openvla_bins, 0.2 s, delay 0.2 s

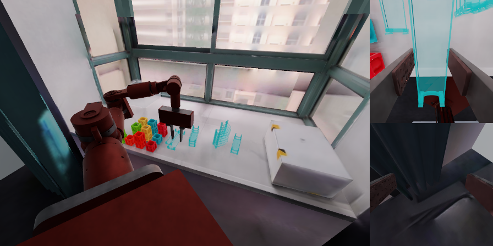R 687 637 289, 64 33 69, 52 47 -71, 94. L -41 81 784, 0 83 55, 93 19 -30, 40. Base. Head 58 33. Camera 589, 0 -84 -55

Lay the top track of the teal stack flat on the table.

128 128 128 128 128 128 255 128 134 132 128 128 128 78 128 128 128 128 128
